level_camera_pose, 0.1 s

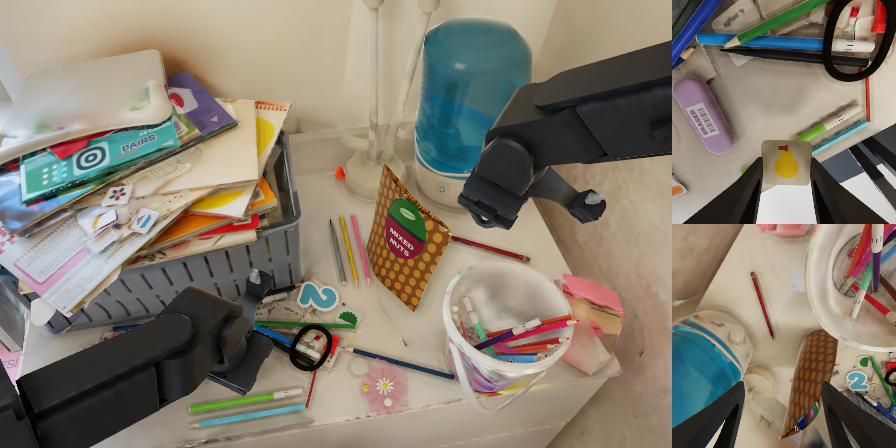R 199 538 467, 7 96 26, -56 25 -79, 59. L -128 701 314, 6 99 10, 91 -1 -41, 36. Camera 765, 0 78 63, 100 0 0
R550634367507596526444525421059 L468675328506599510591499459036

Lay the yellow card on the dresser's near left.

R544635361504597524438521425060 L465673328507599513589499455031
